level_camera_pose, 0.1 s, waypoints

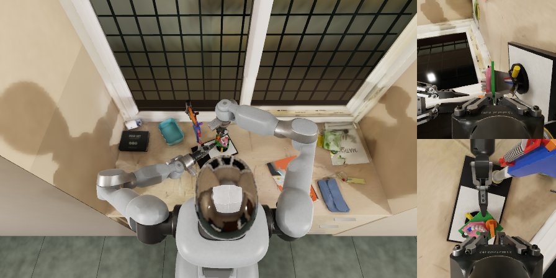R 41 1157 701, -8 98 16, -61 -18 78, 16. L 22 1215 677, 76 18 63, -25 97 3, 6. Camera 1309, -2 86 50, 100 2 0
R510789425492598516439482578016 L505804419576518563475597503006

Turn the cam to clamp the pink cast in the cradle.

R510789425492598516439482577015 L504804419576518563475597503000
